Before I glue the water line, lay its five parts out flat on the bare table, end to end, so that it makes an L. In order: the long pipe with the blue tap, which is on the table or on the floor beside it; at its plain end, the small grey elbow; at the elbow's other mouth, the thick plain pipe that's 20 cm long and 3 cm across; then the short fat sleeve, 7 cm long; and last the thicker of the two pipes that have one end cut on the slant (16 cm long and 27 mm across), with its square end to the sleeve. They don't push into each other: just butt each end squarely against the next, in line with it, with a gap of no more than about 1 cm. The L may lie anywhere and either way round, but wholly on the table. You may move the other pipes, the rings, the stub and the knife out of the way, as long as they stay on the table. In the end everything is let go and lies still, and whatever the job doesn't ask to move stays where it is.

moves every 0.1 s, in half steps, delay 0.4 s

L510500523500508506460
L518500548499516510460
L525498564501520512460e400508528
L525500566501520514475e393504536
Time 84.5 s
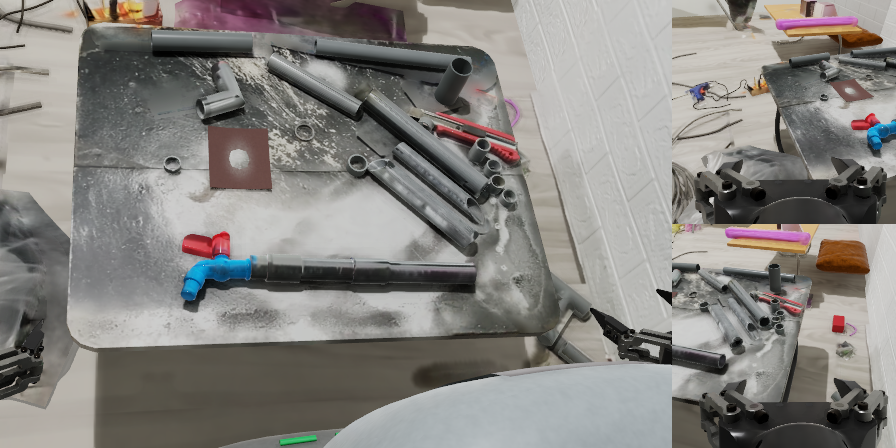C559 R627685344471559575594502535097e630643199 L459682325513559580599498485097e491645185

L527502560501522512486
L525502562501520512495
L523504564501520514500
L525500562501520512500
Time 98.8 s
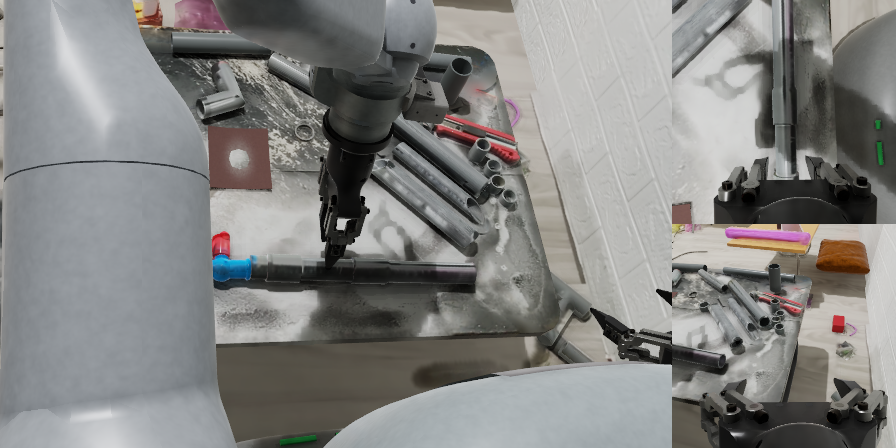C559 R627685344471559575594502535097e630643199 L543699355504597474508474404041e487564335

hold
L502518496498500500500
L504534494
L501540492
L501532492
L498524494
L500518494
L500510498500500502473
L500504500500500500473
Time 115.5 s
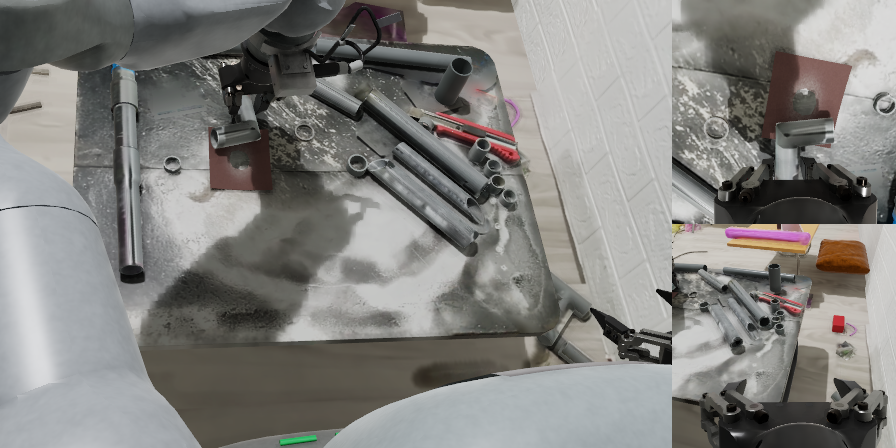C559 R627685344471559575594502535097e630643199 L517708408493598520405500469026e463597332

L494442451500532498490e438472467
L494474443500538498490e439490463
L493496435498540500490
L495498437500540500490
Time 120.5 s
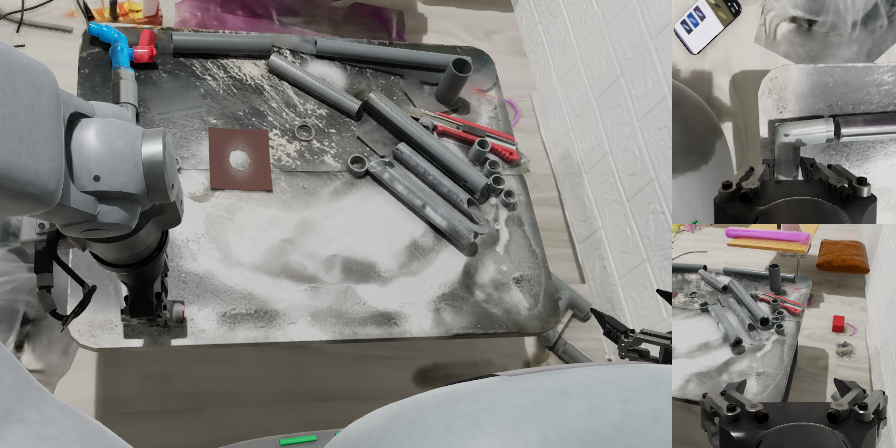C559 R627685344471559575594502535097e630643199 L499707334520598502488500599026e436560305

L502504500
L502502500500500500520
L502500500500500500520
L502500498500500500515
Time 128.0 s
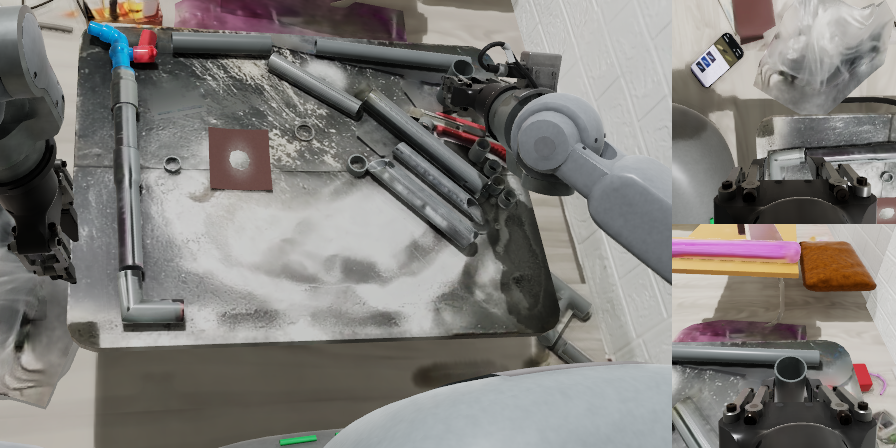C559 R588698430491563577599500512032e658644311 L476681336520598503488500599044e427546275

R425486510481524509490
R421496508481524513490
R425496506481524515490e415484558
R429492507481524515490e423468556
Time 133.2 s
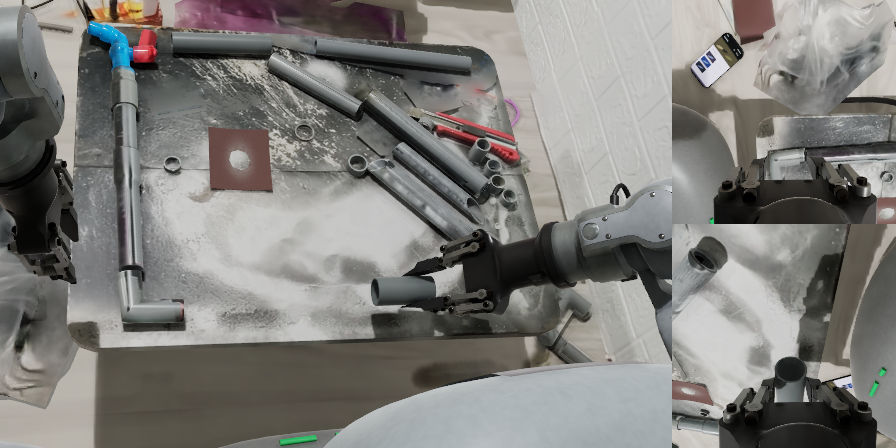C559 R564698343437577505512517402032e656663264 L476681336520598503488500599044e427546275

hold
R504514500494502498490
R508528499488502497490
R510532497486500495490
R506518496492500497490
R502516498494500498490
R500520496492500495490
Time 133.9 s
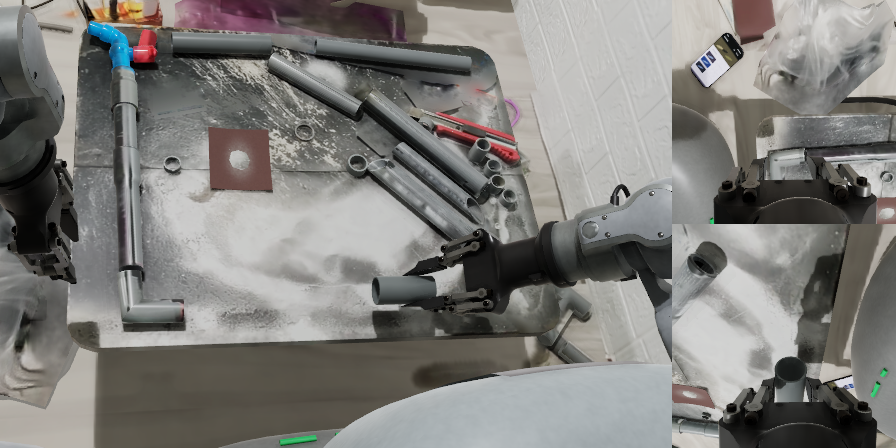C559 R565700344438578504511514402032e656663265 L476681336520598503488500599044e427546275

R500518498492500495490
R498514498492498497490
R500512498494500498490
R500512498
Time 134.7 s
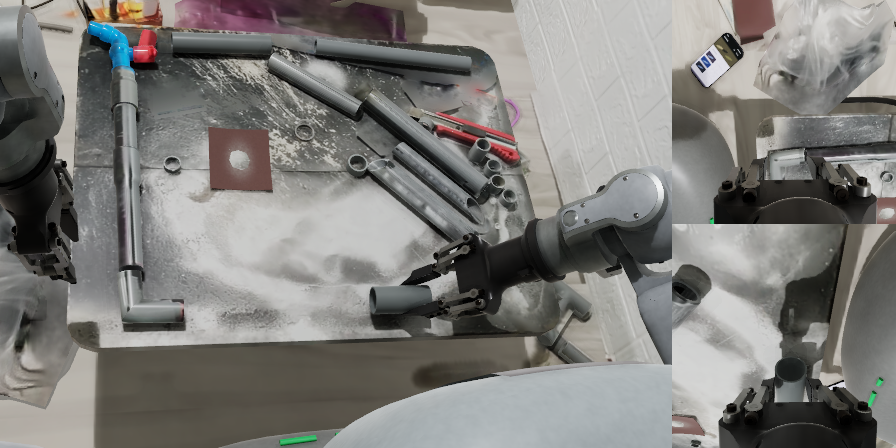C559 R565706344440580497511505401032e655664269 L476681336520598503488500599044e427546275

R498504498498498500515
R498502498498498498515
R500502498500500498512
hold
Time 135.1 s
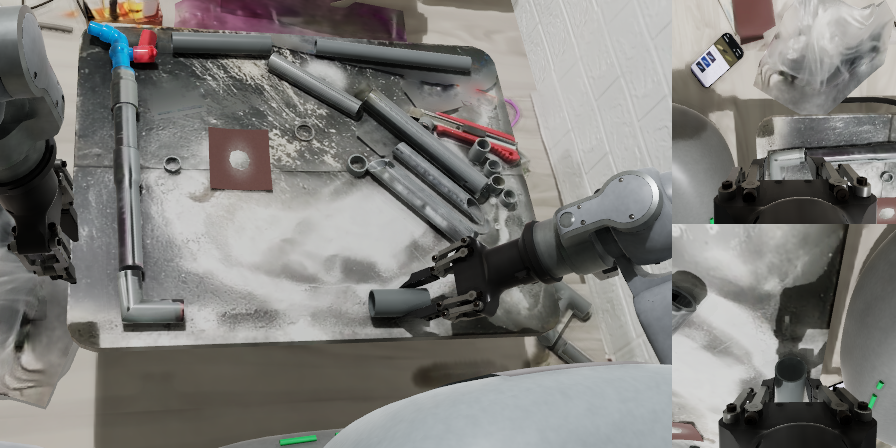C559 R566708344440580496511503401032e654664269 L476681336520598503488500599044e427546275

hold
hold
hold
hold
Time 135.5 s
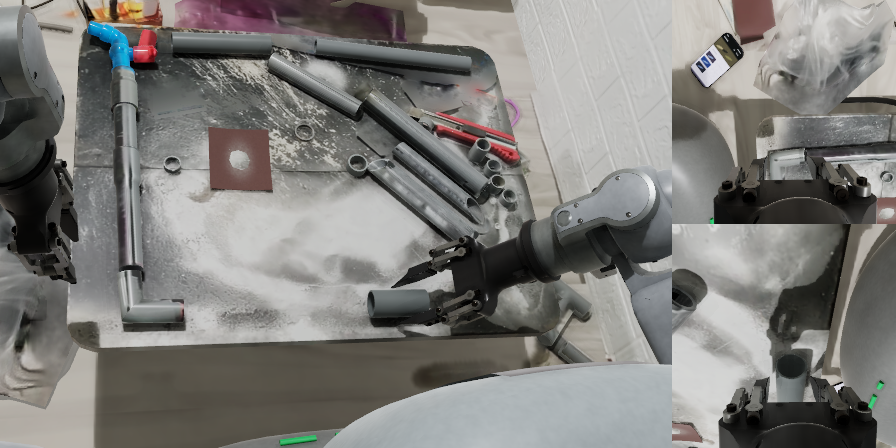C559 R565708343441580495512503401045e654664270 L476681336520598503488500599044e427546275

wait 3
R500472500506500498500
R500442500512500497500
R493422508521492494500
R487416515523484488500
R476440522519478485490
R470472526513474483490
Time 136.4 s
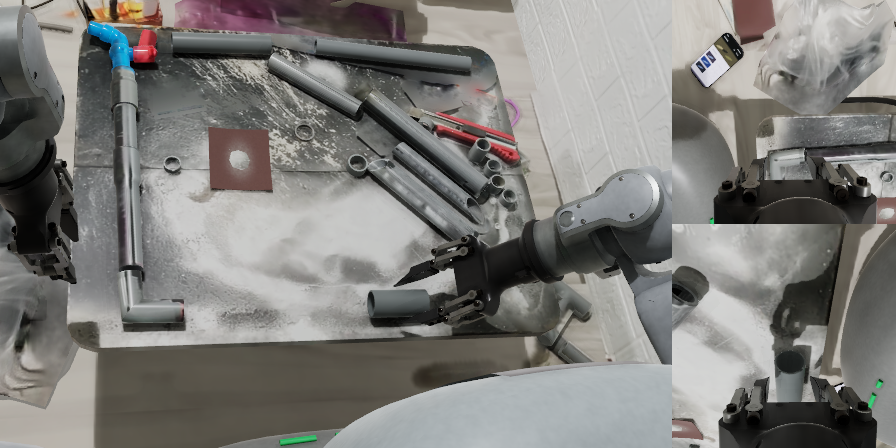C559 R565704344442581498511505401046e655663271 L476681336520598503488500599044e427546275

R472498526507472483493
R474506528507470483500
R474510528507472483500
R472508526507472485500
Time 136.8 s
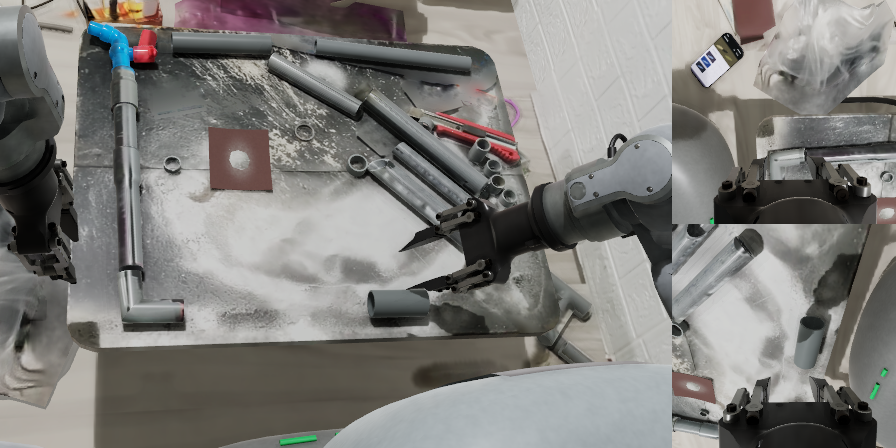C559 R561690349450586504526519405038e658658286 L476681336520598503488500599044e427546275

R472508526507472485500
R472508528509472485500
R472508528511472487500
R472508528511472487500
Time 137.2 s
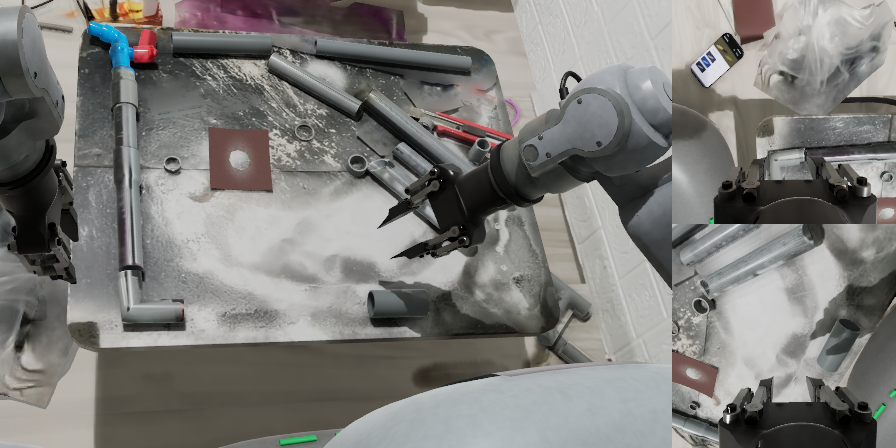C559 R556690355458591501544521413036e658650304 L476681336520598503488500599044e427546275

R474506530511472487500
R473506532511472489500
R478506530511474489500
R482504529513474489500
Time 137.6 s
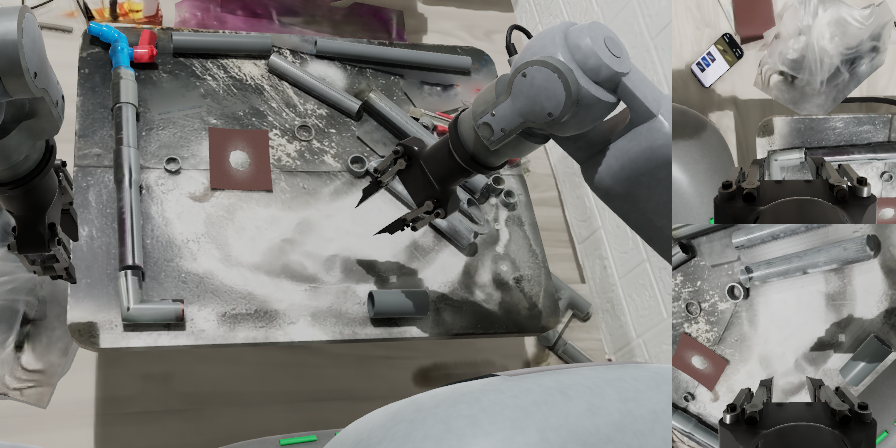C559 R550690363468595502565523427036e652641320 L476681336520598503488500599044e427546275

R486504529513472491500
R490504527511472491500
R494502530511472493500e490466527
R498502530513472493500e494464524
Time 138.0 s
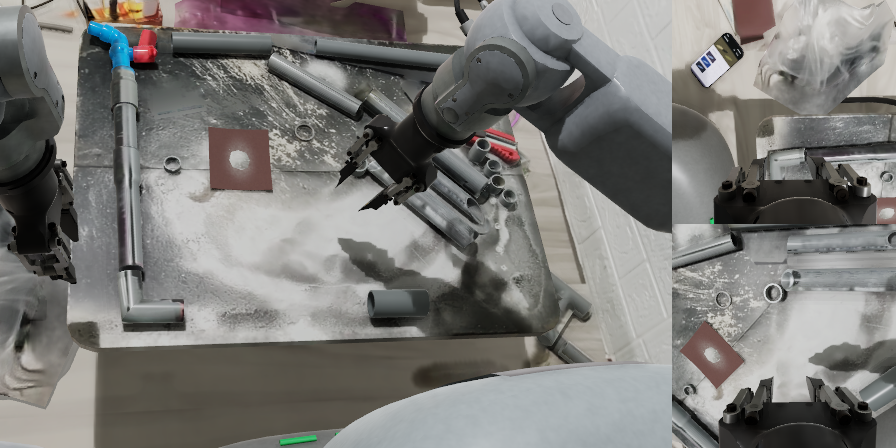C559 R546690369474597505578524441036e646636329 L476681336520598503488500599044e427546275

R506506531513472491500
R508506529511472491500
R508502529511472493500
R512502529512470495500e513464511
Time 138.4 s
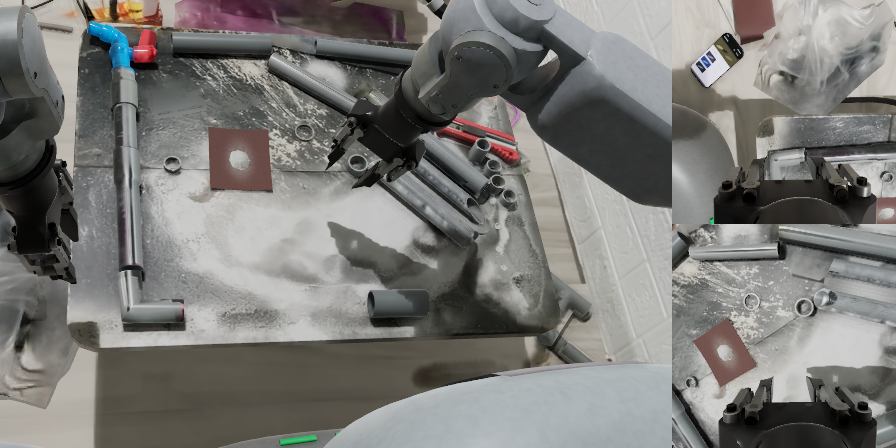C559 R544690376478597509589524462036e643631334 L476681336520598503488500599044e427546275

R518502527512470495500e521456508
R530506526511472493500
R534506525511470493500
R536504527511470493500
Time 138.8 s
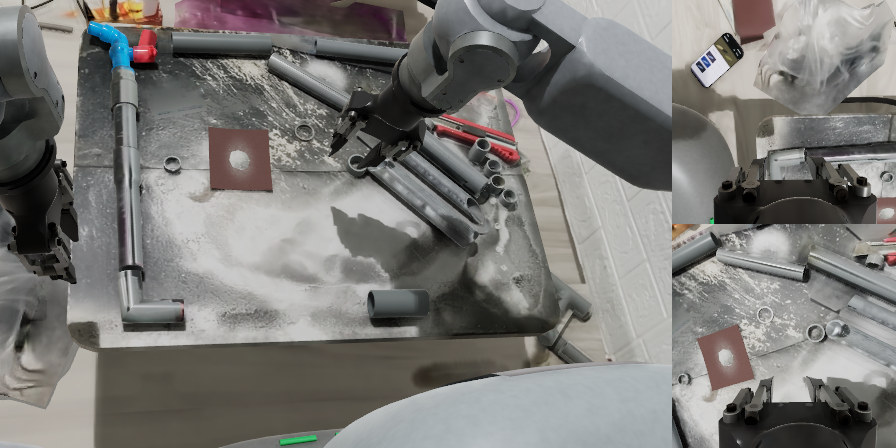C559 R545690382480597514596522484036e643626336 L476681336520598503488500599044e427546275

R542502527510470495500e534452497
R544502525510470495500e539444495
R558506525513470491500
R555508518511468493500
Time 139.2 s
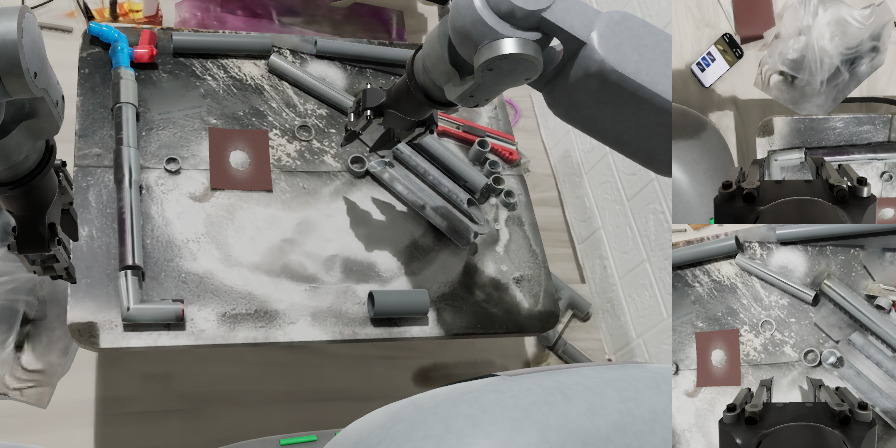C559 R550690387480596518598518509036e647619337 L476681336520598503488500599044e427546275

R557506520510466495500e519318508
R576512524513466489500e506334498
R585526515511468487500
R571520513509468493500
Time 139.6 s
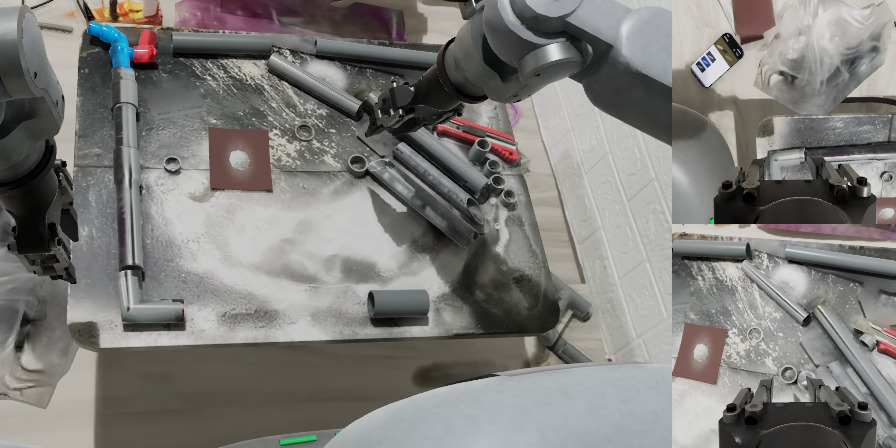C559 R557689393476595522592515536036e653604336 L476681336520598503488500599044e427546275

R563514515508468497500e518460479
R561512521510472497500
R541512511506484498500
R523518508504492500500e494480500
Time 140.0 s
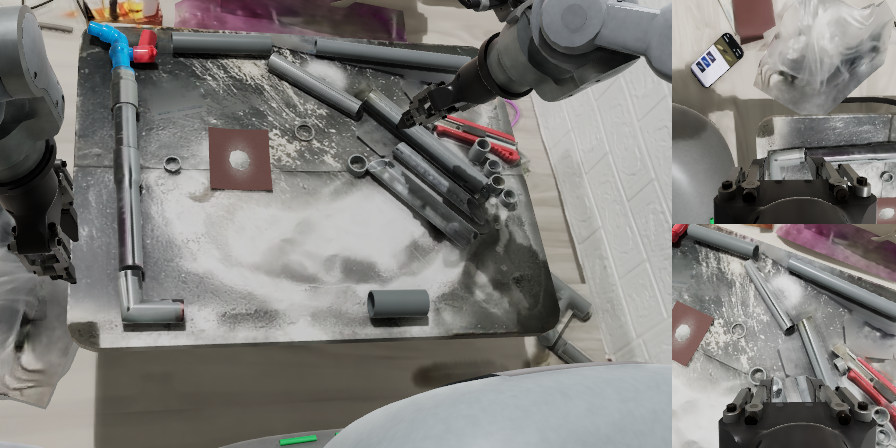C559 R567689398474593525582507557036e656581335 L476681336520598503488500599044e427546275

R515524507504492500500e481474509
R520530504502492496500
R516526501500494498500
R510518503500496500500
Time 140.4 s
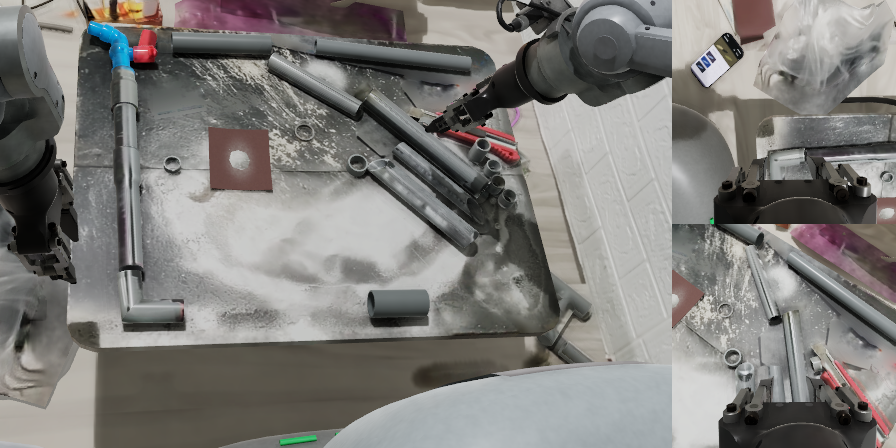C559 R576691401470592526571503571036e659576332 L476681336520598503488500599044e427546275

R510516503500496498500e475474510
R508514503e469466512
R512514503502496498500
R510514501
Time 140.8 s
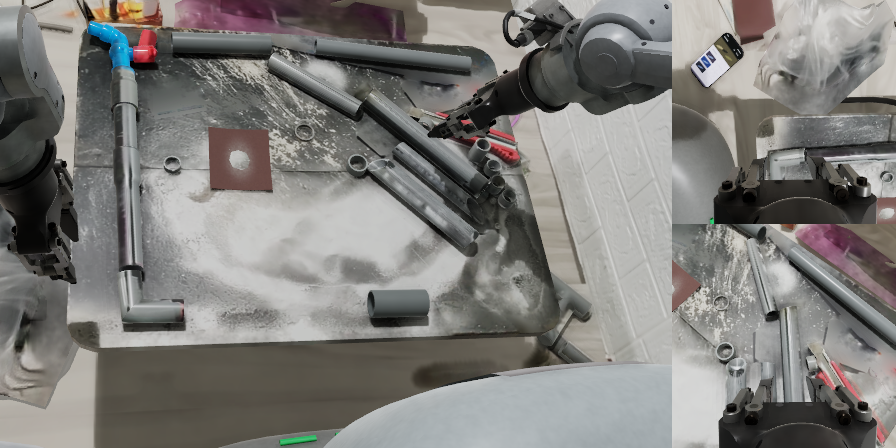C559 R578695402469591526567501575036e657573333 L476681336520598503488500599044e427546275

R510514501500498500500e483486507
R506510500e477480508
R506506500
hold
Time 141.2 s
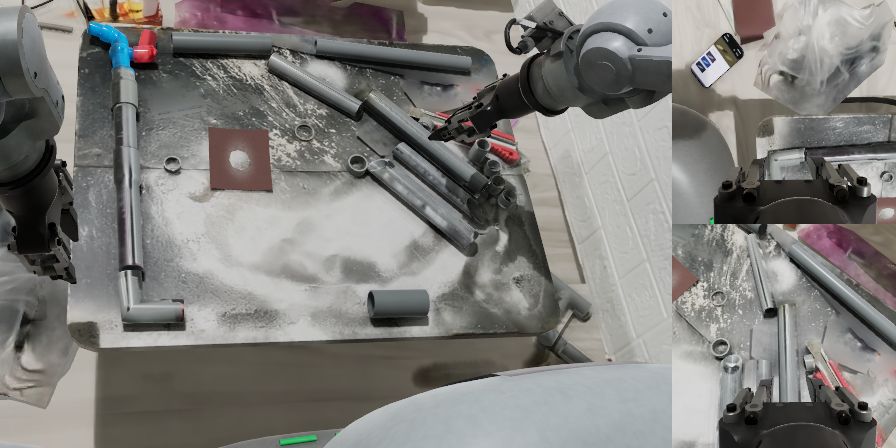C559 R580698403468591527565500576036e653570335 L476681336520598503488500599044e427546275

hold
hold
hold
R502516498
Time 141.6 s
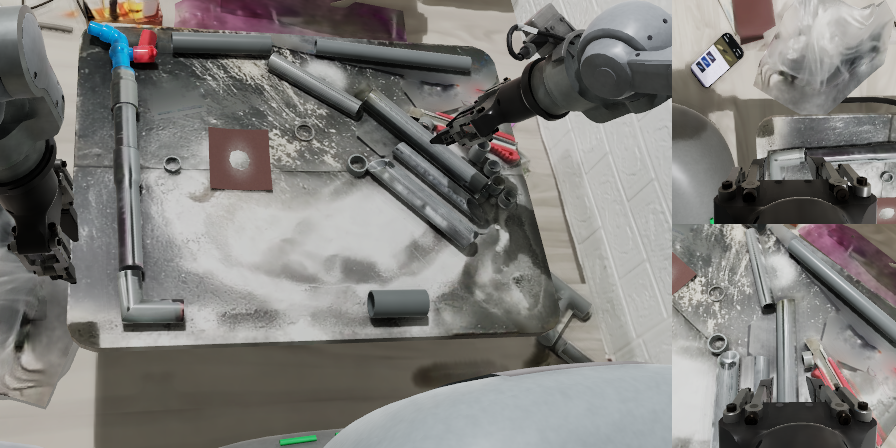C559 R580699403468591526564500577036e651568335 L476681336520598503488500599044e427546275

R504534496
R506542494
R504536498
R502524500
R502518500
R502510502500498498479e487498507
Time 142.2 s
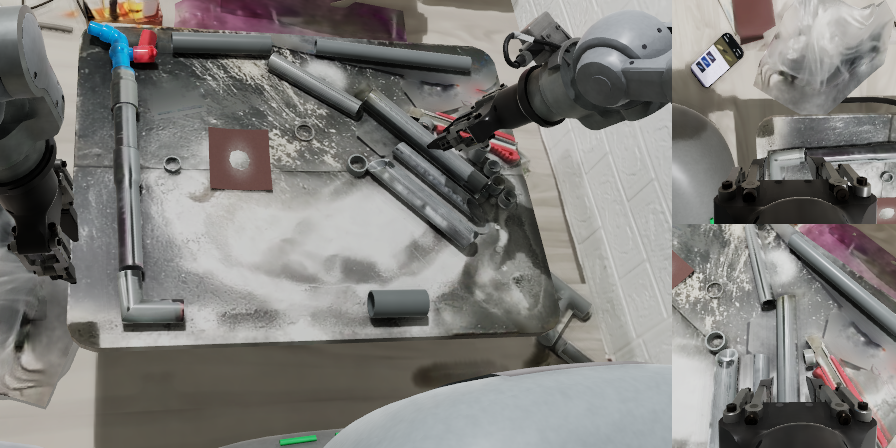C559 R581704402468591526564501577036e650570337 L476681336520598503488500599044e427546275

R500504500500498498479e490494505
R500500500500500500486
R500500500500500500487
R500502500500500500487
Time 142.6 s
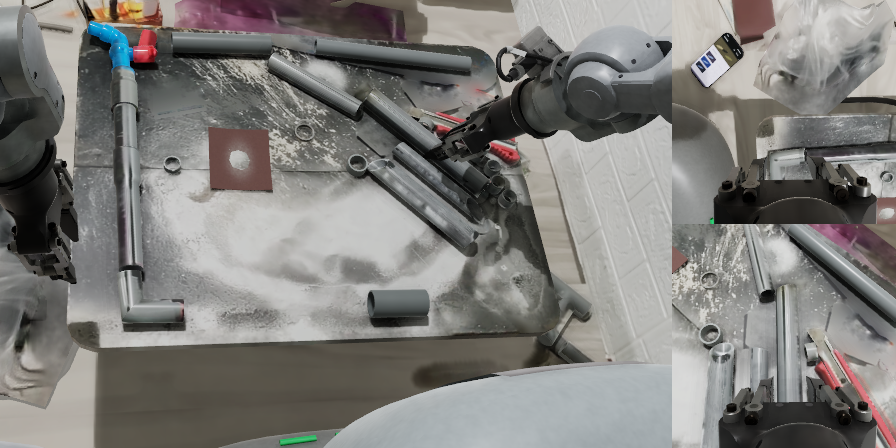C559 R581708402468591526564500577030e649572338 L476681336520598503488500599044e427546275

R500502500500500500487
R500474500
R500448500
R485424485502494500490
R473418464500488500490
R460444447500482502490
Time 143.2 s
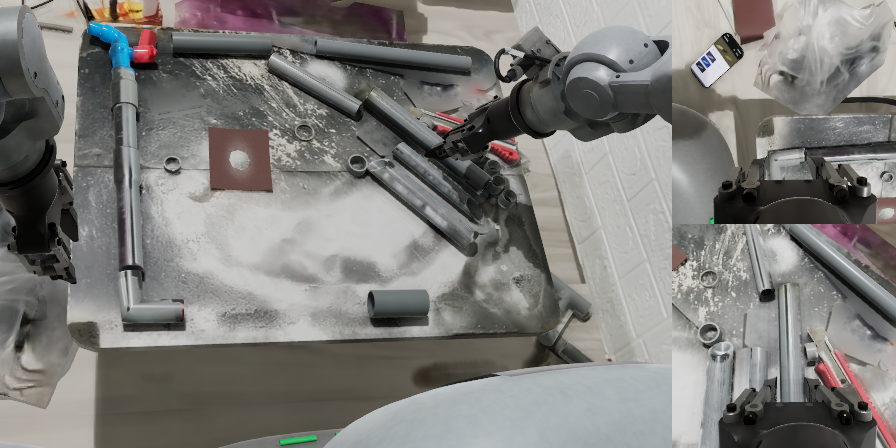C559 R581707402468591526563500577029e649570337 L476681336520598503488500599044e427546275

R456474442500478502490
R459490437498478500490e484472497
R456492442500480500490e478472500
R457498439500478498490
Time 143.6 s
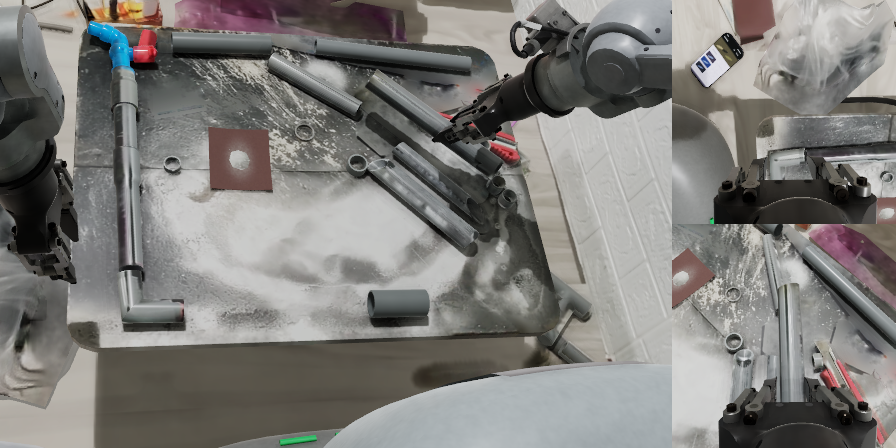C559 R577693399467591525559499581029e650563334 L476681336520598503488500599044e427546275

R459502437500478498490
R456498440500478500490
R452498440500478502490
R452498442500480502490
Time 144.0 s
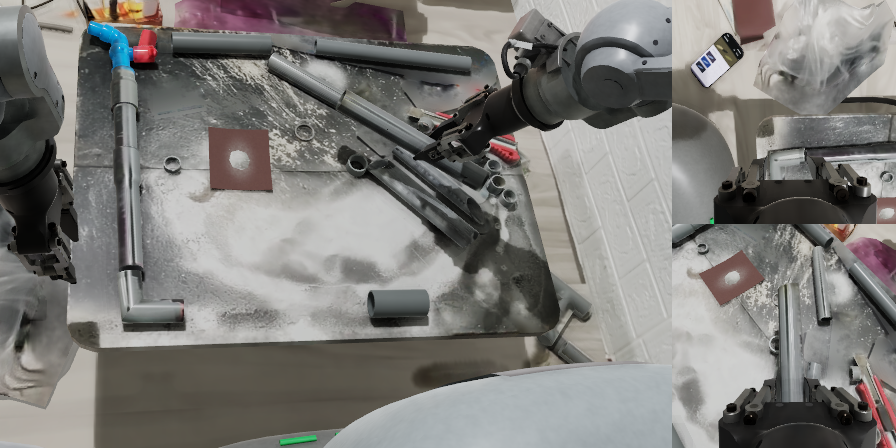C559 R569690387463591519546500589029e648558333 L476681336520598503488500599044e427546275

R454498440500478500490
R452498440500478500490
R452498440500478500490
R452498440500478500490
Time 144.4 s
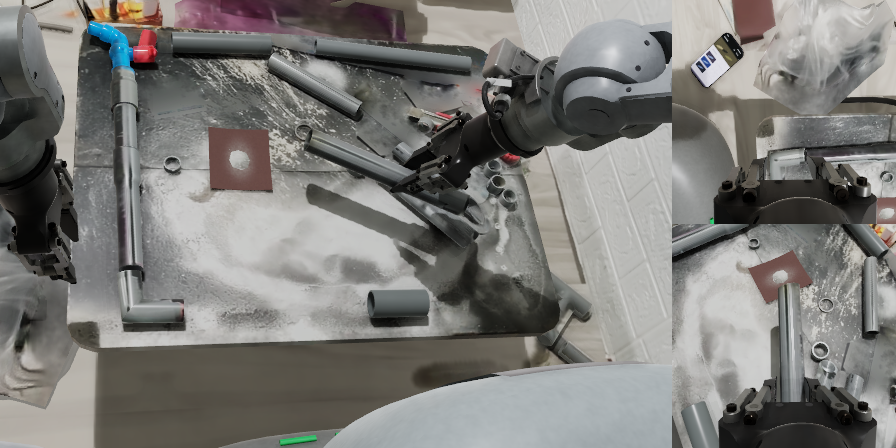C559 R560691375461591514532500595029e645556334 L476681336520598503488500599044e427546275

R453500438500478500490
R454500440500478500490
R454504440500478500490
R454506442500478500490
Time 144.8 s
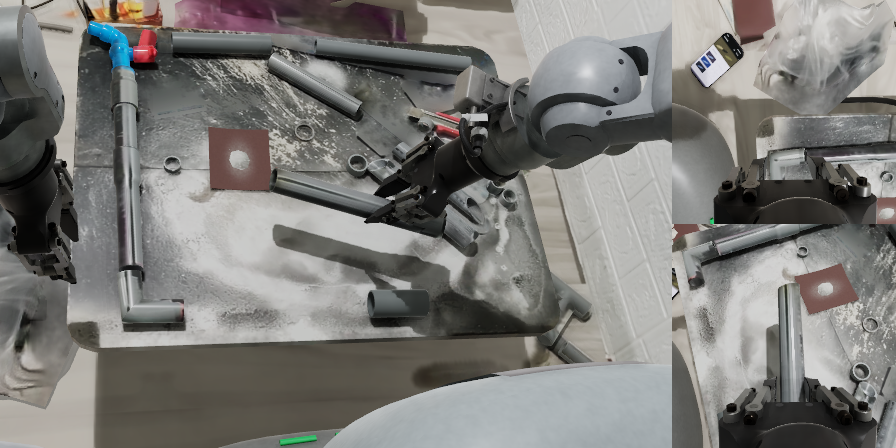C559 R551690362459591507516500599029e640555336 L476681336520598503488500599044e427546275

R458506445500480500490
R471504464500486502490
R480514474500490502490
R485522481500494500490
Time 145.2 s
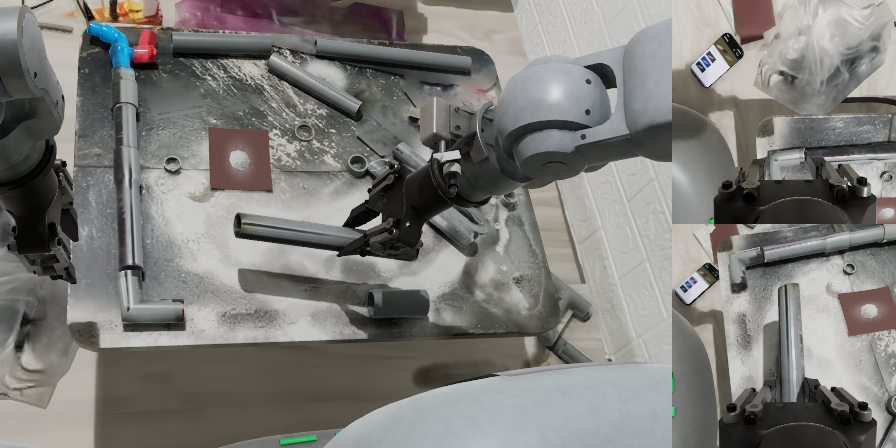C559 R543691352459591502503500600029e634554338 L476681336520598503488500599044e427546275

R485522483500494500490
R487516487
R489514489500496500490
R491510491
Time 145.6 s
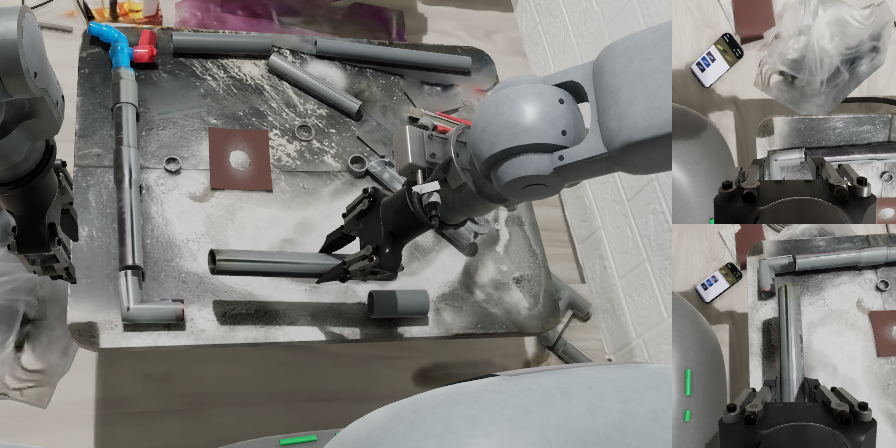C559 R538693344459591498494500600029e629556341 L476681336520598503488500599044e427546275

R490508493500496500490
R492508495
R492508495500496500490
R492508495
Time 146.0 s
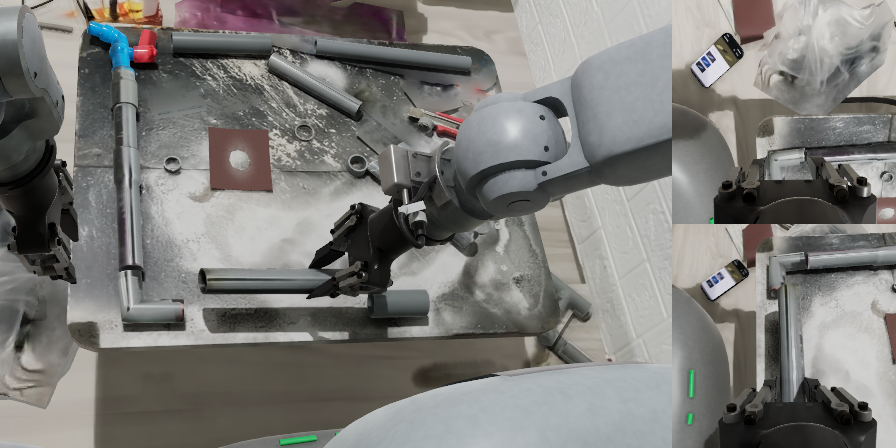C559 R536697341459591496491500600029e626558343 L476681336520598503488500599044e427546275

R492506495
R494502496e506512502
R496500500e508510501
hold
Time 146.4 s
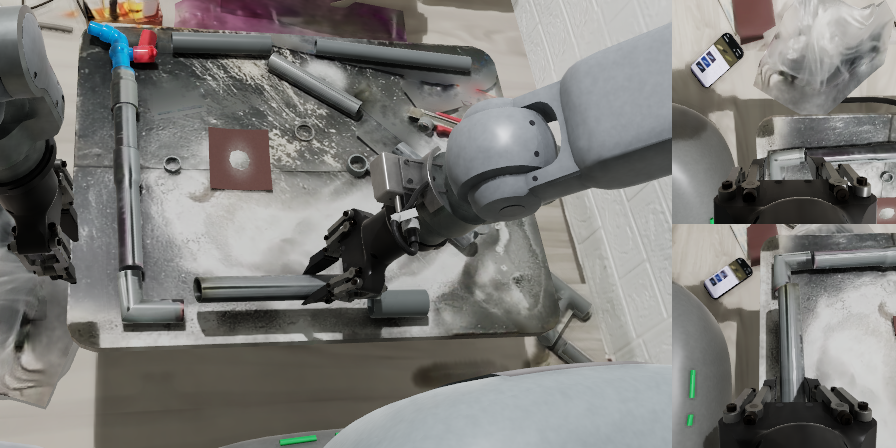C559 R535699340460591495489500599029e625560344 L476681336520598503488500599044e427546275

hold
hold
R498514498502498502490
R498524496
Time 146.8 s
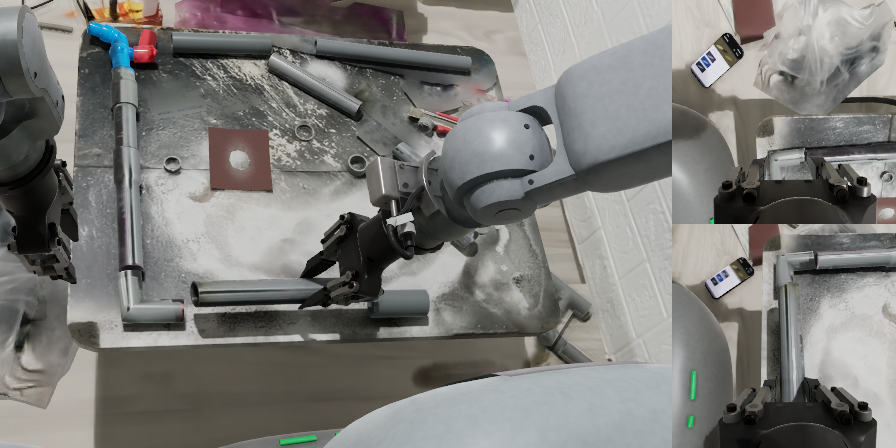C559 R535699340460591495489500599029e625561344 L476681336520598503488500599044e427546275

R503528492
R502518496
R502514498e506520504
R502514500e508520505
R500512500
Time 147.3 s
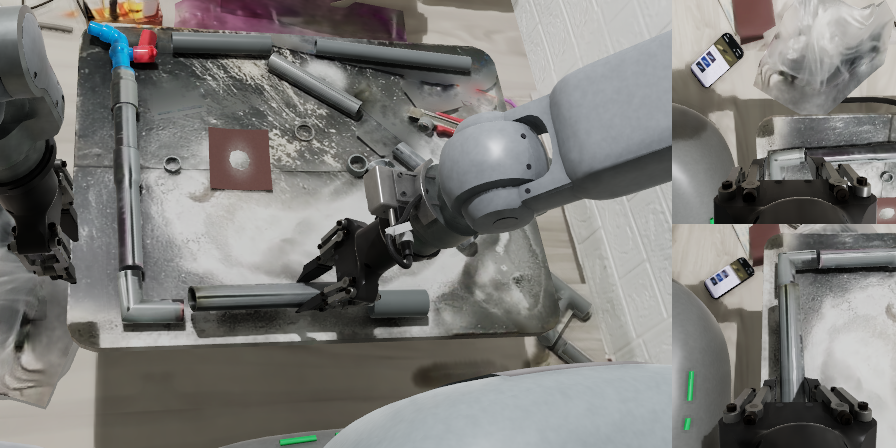C559 R534702339459591495488500599029e624564345 L476681336520598503488500599044e427546275

R500512502
R498510500
R500510500
R500510500
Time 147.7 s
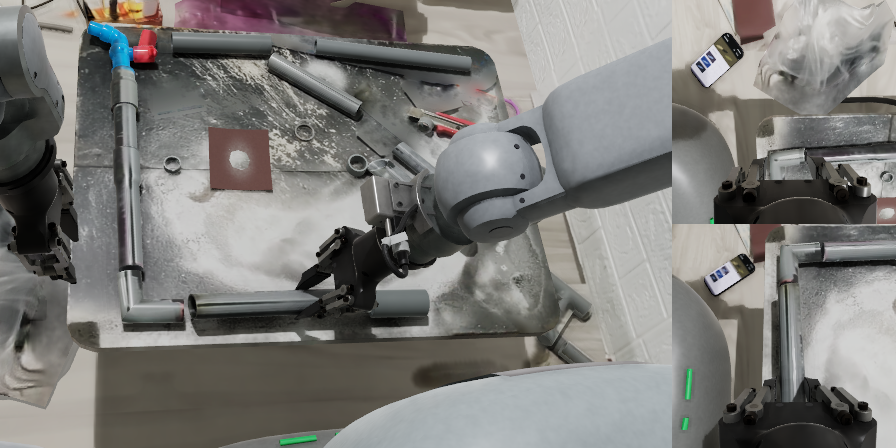C559 R534705339459591495488500599029e625567346 L476681336520598503488500599044e427546275

R502508500
R502506500
R502504500500498500518
R502502500500498500518e508508501
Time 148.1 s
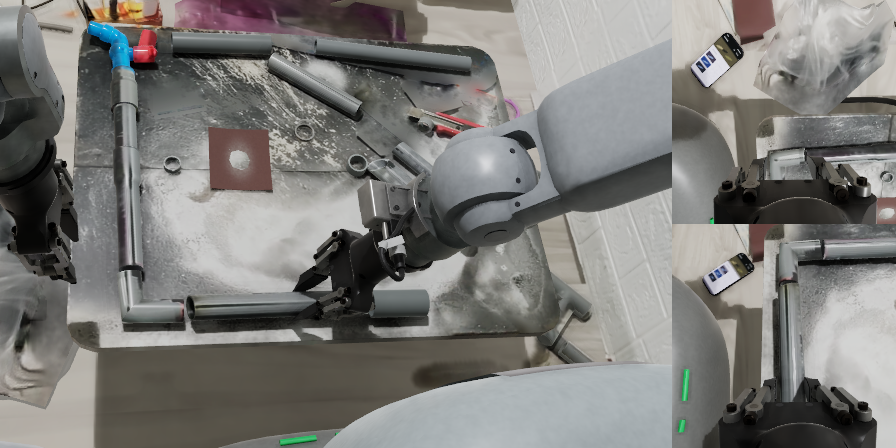C559 R534707339459591495488500599029e624568347 L476681336520598503488500599044e427546275

R502502498500500500515e508508501
R500500498498502500505
hold
hold
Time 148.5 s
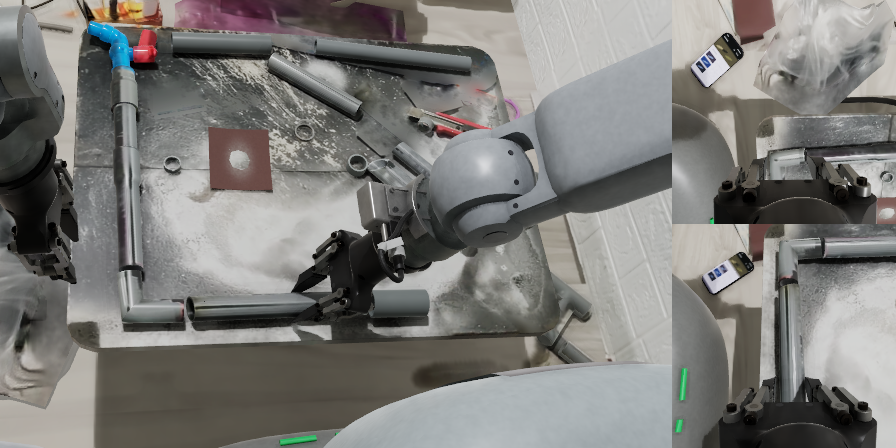C559 R534708339459591495487499599036e624569347 L476681336520598503488500599044e427546275

hold
hold
hold
hold
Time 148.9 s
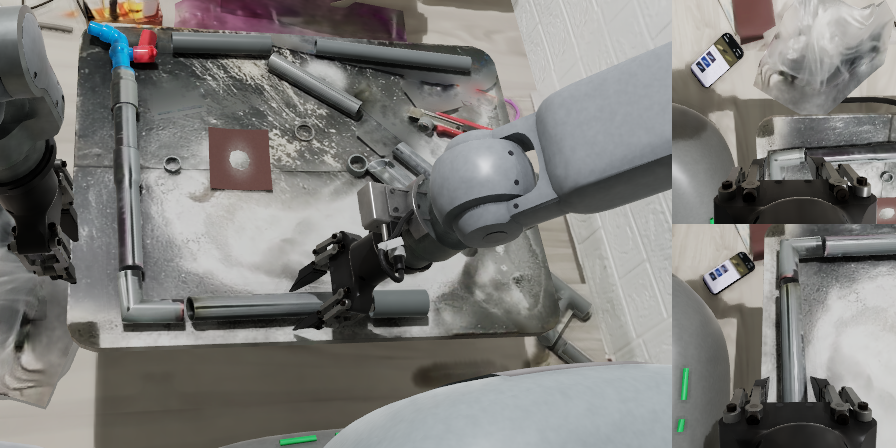C559 R534708339459591495488500599046e625569347 L476681336520598503488500599044e427546275

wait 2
R500472500
R500444500
R503418508502488498500
R513412513502476496500
R516440527504468496500
R522476530502466494500
R528496530503466492500
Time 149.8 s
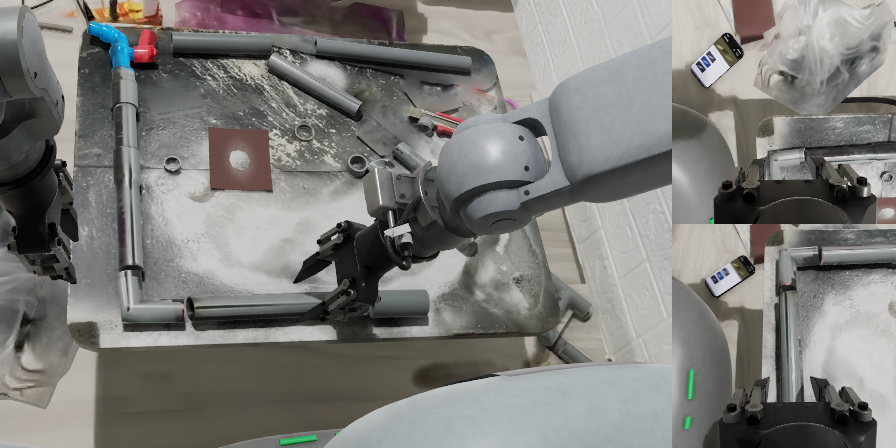C559 R535700339460591494486501599046e626564345 L476681336520598503488500599044e427546275

R526500532504464494500e490498501
R526502532504464494500e492504505
R522500530504464494500
R522500530506464494500
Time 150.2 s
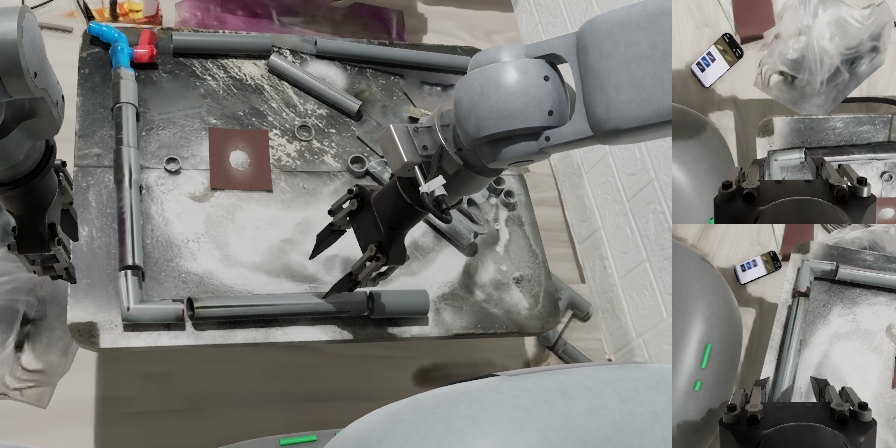C559 R539690342465593485462500593046e626554341 L476681336520598503488500599044e427546275

R524500530506464494500e490506505
R526502528504464494500e497514508
R518500527504464496500
R520498530506464496500
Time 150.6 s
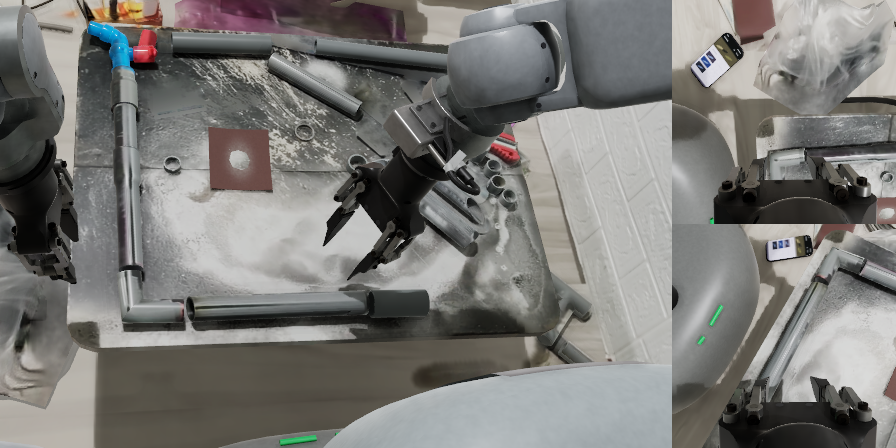C559 R545690348475595480435499576046e623554341 L476681336520598503488500599044e427546275

R522500528506462496500
R524500528506462496500e506516506
R524500528506464496500e514522507
R518498523506466498500
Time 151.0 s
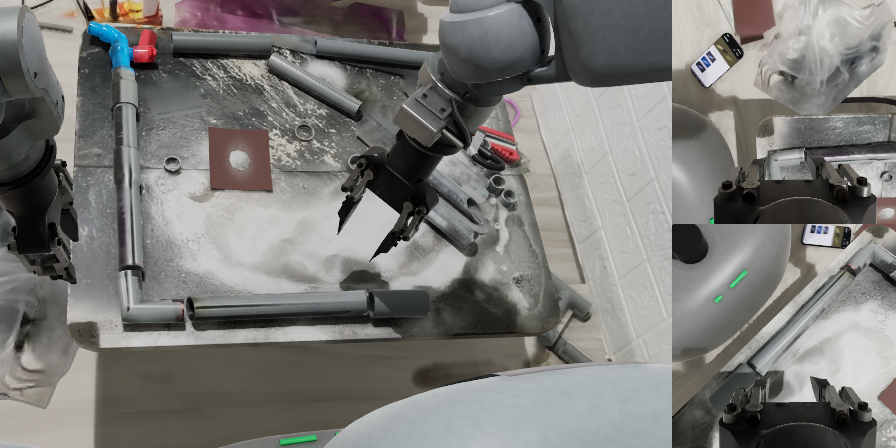C559 R549691353483596478419500558046e622555342 L476681336520598503488500599044e427546275

R518498525506464498500
R522500526506462498500e510512503
R524500528506464498500e518518503
R520500522506464500500
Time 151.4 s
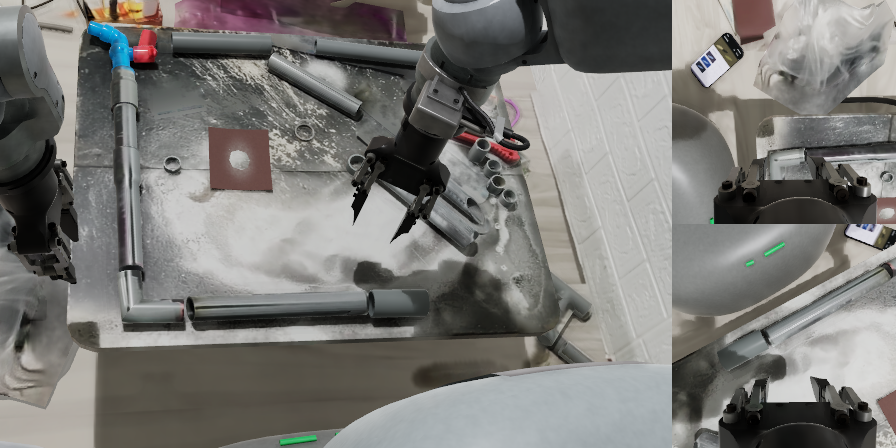C559 R555691359492597479406500533046e621557343 L476681336520598503488500599044e427546275

R518498525506464502500
R520498522506464502500
R522500526508464501500e528516500
R520500522506462502500e532522500
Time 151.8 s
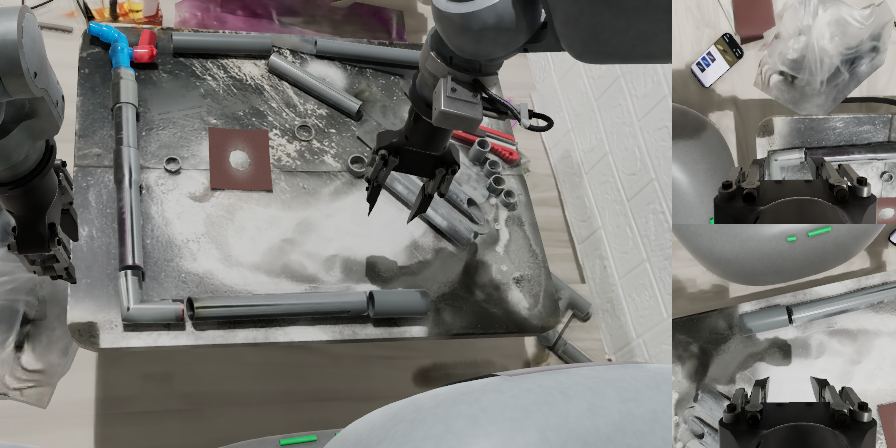C559 R560691365500599483400501502046e623559344 L476681336520598503488500599044e427546275

R519500519504464504500
R520498522504464504500
R521500520506464504500
R521500520506464504500
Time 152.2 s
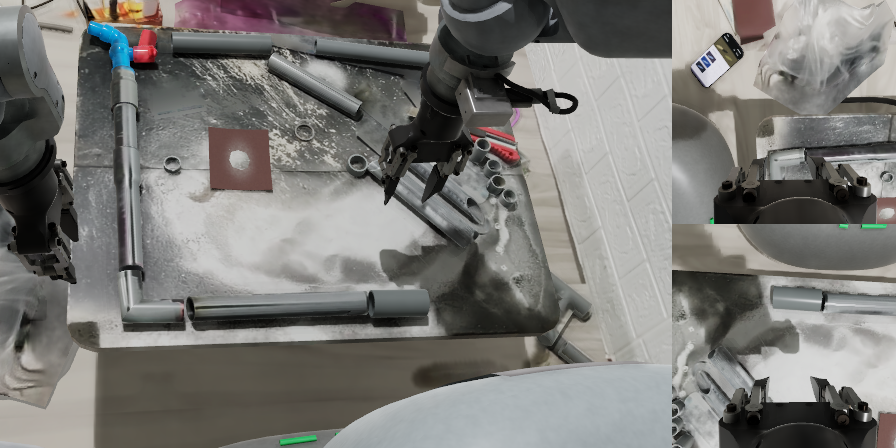C559 R565691371504599489404501473046e627561344 L476681336520598503488500599044e427546275

R521500518504464504500
R534502523506462498500e447434486
R539510521504464498500
R527520512502476500500
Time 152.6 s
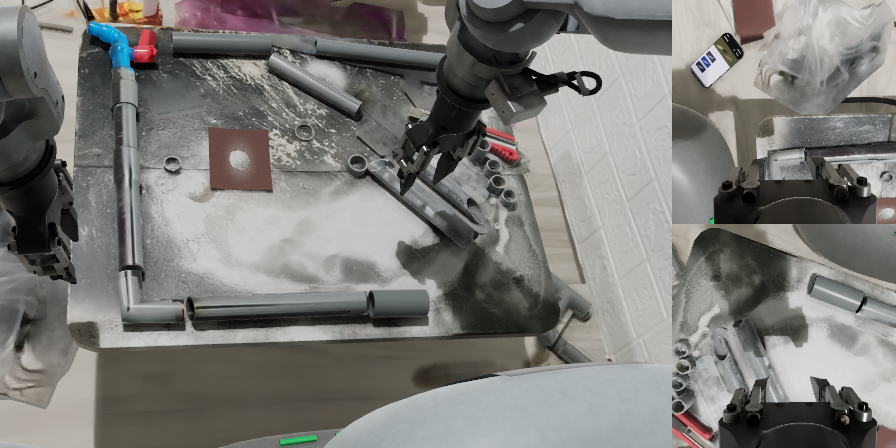C559 R568691376501600494414498448046e630561343 L476681336520598503488500599044e427546275

R514526507500488502500e482498505
R506526500500492502500e462488503
R512518505502492498500
R510516503500494498500
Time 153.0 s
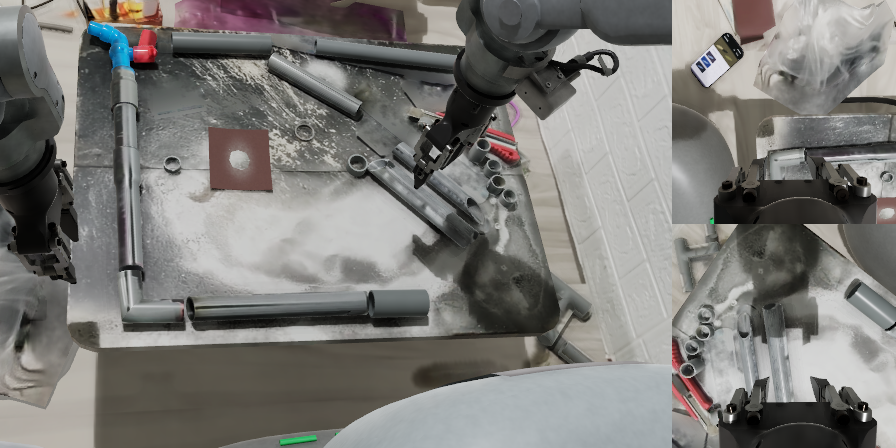C559 R574692381502600499430500429046e625553341 L476681336520598503488500599044e427546275

R506514500e470492502
R504512500500496500500e464486501
R508510503
R508510503500496498500
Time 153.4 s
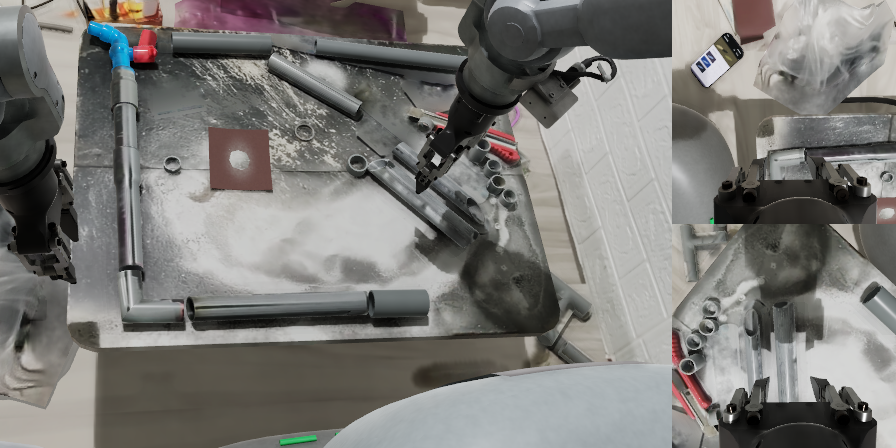C559 R575696381501600499434500425046e622553341 L476681336520598503488500599044e427546275

R504510502
R502506500e486496501
R502504498e486494499
hold
